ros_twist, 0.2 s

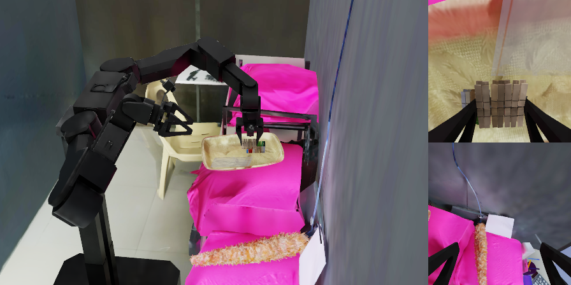R 346 -300 400, 94 1 -33, 11 -95 29, 99. L 507 121 71, 2 -12 -99, -100 -7 -1, 55. Camera 546 -1488 1166, -9 82 -56, 99 11 0

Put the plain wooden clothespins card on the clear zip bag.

right_twist: {linear: {x: 0.000, y: 0.000, z: 0.000}, angular: {x: 0.00, y: 0.00, z: 0.00}}
right_gripper: {position: 0.099}
left_twist: {linear: {x: -0.153, y: -0.156, z: -0.016}, angular: {x: -0.47, y: -0.08, z: -0.01}}
left_gripper: {position: 0.044}
